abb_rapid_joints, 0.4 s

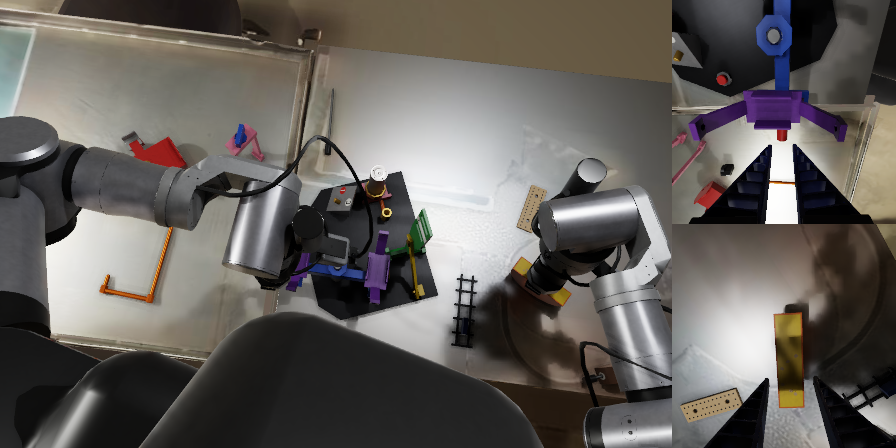R joints -45 -39 37 -72 -43 90 48, 392 -300 82, -6 -24 -97, -95 32 -2, 46. L joints -52 51 -67 -122 55 89 84, 248 142 139, 1 0 -100, -97 -24 -1, 23. Camera 140 -1 973, 23 9 -97, 35 -94 0
T_ROB_R: MoveAbsJ [-44.6,-39.0,37.1,-71.8,-43.0,89.5,47.6], vmax, fine, tool0;
T_ROB_R: g_MoveTo 45.6;
T_ROB_L: MoveAbsJ [-52.1,50.6,-67.2,-122.1,55.2,88.5,84.1], vmax, fine, tool0;
T_ROB_L: g_MoveTo 23.0;

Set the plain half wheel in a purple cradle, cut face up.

T_ROB_R: MoveAbsJ [-44.5,-37.2,38.1,-65.9,-42.2,85.4,45.2], vmax, fine, tool0;
T_ROB_R: g_MoveTo 45.8;
T_ROB_L: MoveAbsJ [-52.1,50.6,-67.2,-122.1,55.3,88.7,84.1], vmax, fine, tool0;
T_ROB_L: g_MoveTo 22.6;
